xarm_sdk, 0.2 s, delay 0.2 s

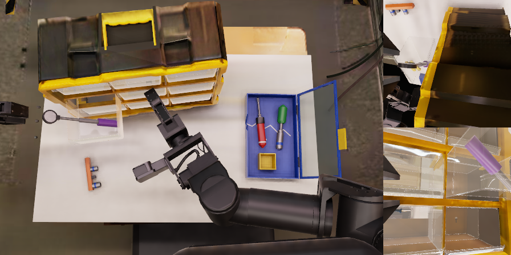R 382 139 198, 85 51 -14, 11 8 99, 27. L 329 421 263, 1 -83 -56, 17 -55 82, 27. Camera 164 49 975, 18 0 -98, -1 -100 0
right.set_servo_cartesian([381.5, 139.1, 197.5, 97.9, 0.5, 120.9])
right.set_gripper_position(218)
left.set_servo_cartesian([329.3, 421.1, 263.3, 124.6, 7.7, 5.8])
left.set_gripper_position(219)

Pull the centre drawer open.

right.set_servo_cartesian([381.5, 139.1, 197.5, 97.9, 0.4, 120.9])
right.set_gripper_position(0)
left.set_servo_cartesian([329.3, 420.9, 263.3, 124.6, 7.7, 5.8])
left.set_gripper_position(226)
